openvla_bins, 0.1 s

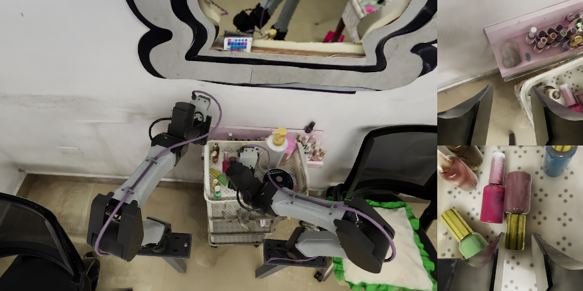R 62 108 913, -17 -39 91, 98 0 18, 30. L -64 -53 892, 32 -35 88, 92 34 -20, 43. Camera 1016, 2 -53 -85

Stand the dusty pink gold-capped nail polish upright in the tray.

128 128 128 128 128 128 79 128 128 128 128 128 128 127
